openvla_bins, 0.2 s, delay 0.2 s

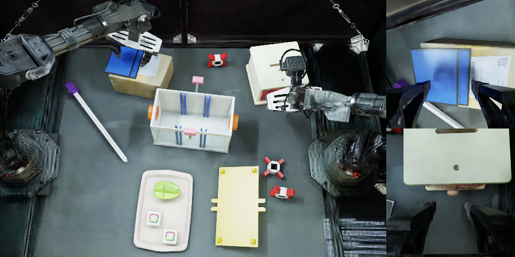R 266 -84 1087, -7 -10 99, 99 -11 6, 46. L -189 -207 1103, -21 33 92, 95 30 11, 62. Camera 1066, 0 -37 -93

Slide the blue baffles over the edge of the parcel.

128 128 128 128 128 128 184 128 128 128 128 128 128 255
